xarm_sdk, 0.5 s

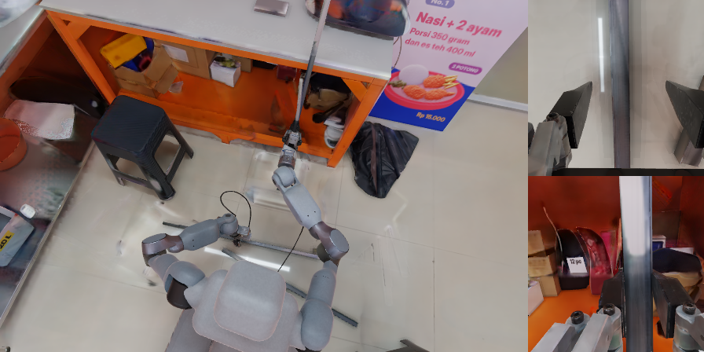R 839 68 577, 99 10 -3, 10 -99 0, 21. L 330 159 55, 2 -21 -98, -99 -11 1, 61. Camera 5 -3 1787, 39 9 -91, 33 -94 5
right.set_servo_cartesian([838.9, 67.8, 577.3, -171.6, -88.4, -2.6])
right.set_gripper_position(177)
left.set_servo_cartesian([329.8, 159.3, 54.6, 179.7, -12.1, -83.6])
left.set_gripper_position(509)

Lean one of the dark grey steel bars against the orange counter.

right.set_servo_cartesian([835.7, 66.9, 561.9, -176.0, -88.2, 1.8])
right.set_gripper_position(140)
left.set_servo_cartesian([330.0, 159.5, 54.7, 179.6, -12.1, -83.5])
left.set_gripper_position(500)
